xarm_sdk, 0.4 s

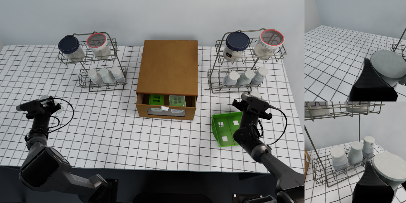R 401 -309 195, 90 -34 -27, -36 -93 -5, 41. L 340 596 189, 88 37 -31, 39 -92 3, 41. Camera 1 7 915, 44 12 -89, 10 -99 -9
right.set_servo_cartesian([400.6, -308.6, 194.9, -169.2, -74.0, -31.7])
right.set_gripper_position(347)
left.set_servo_cartesian([340.5, 596.3, 188.9, 175.4, -71.7, 27.6])
left.set_gripper_position(349)

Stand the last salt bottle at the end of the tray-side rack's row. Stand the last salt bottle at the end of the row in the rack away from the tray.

right.set_servo_cartesian([460.5, -208.9, 211.3, -166.9, -76.5, -21.9])
right.set_gripper_position(0)
left.set_servo_cartesian([445.3, 530.8, 211.4, 170.7, -76.0, 7.0])
left.set_gripper_position(0)
